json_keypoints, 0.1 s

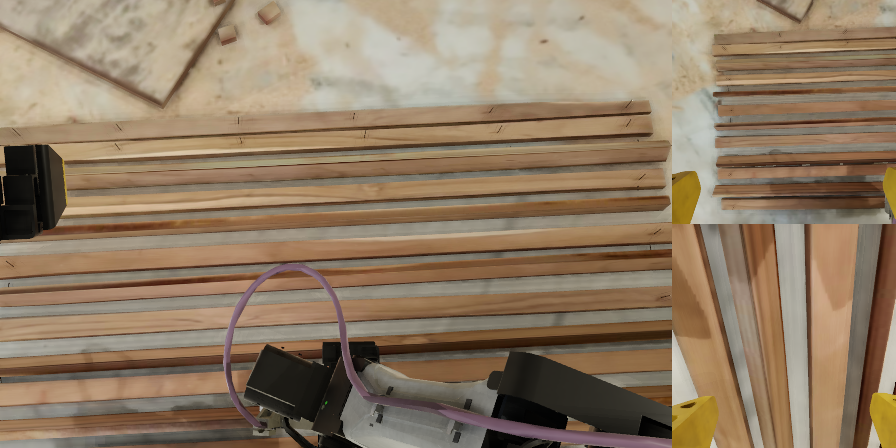R 130 -8 65, 14 -1 -99, 99 -4 14, 80. L 276 278 419, 46 0 -89, 0 -100 -1, 94. Camera 55 10 922, 33 -2 -94, -5 -100 0
{"right": {"points": [112.6, -7.0, 183.3, 80.3, -6.2, 57.3, 179.6, -10.3, 71.8]}, "left": {"points": [221.2, 277.6, 525.3, 275.8, 220.9, 418.2, 276.3, 335.3, 419.0]}}

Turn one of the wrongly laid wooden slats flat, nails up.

{"right": {"points": [110.1, -3.9, 168.7, 77.0, -5.0, 43.1, 175.6, -4.7, 56.5]}}
